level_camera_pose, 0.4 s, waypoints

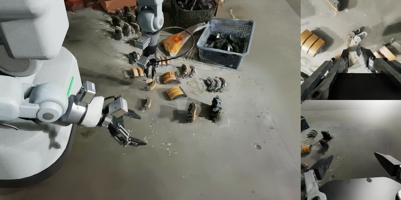R -20 669 559, 81 57 14, 17 1 -99, 101. L -2 848 1039, 0 100 0, -86 0 50, 27. Camera 906, 0 69 72, 100 0 0
R495667390581557514517501401101 L500712510500600500414500550027

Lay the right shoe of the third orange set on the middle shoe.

L502715508500600500413500549005
